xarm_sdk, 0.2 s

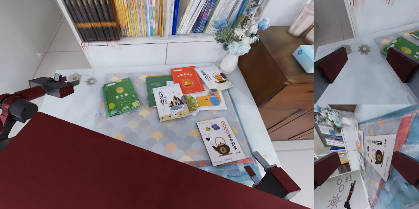R 336 -300 96, 80 48 -35, -31 -17 -94, 92. L 430 607 143, 84 3 -53, 4 -100 0, 69. Base. Head 19 57. Camera 91 18 725, 51 18 -84, 33 -94 0
right.set_servo_cartesian([336.4, -299.6, 95.6, -110.7, 0.5, -59.2])
right.set_gripper_position(850)
left.set_servo_cartesian([429.9, 606.6, 142.9, 180.0, -57.7, 2.3])
left.set_gripper_position(638)
base.move(0.0, 0.0, 0.0)
head.move(18.9, 57.4)

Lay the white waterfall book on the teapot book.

right.set_servo_cartesian([335.9, -283.9, 104.0, -111.0, 0.4, -58.0])
left.set_servo_cartesian([429.8, 606.6, 142.9, 180.0, -57.7, 2.3])
left.set_gripper_position(644)
head.move(18.8, 57.3)
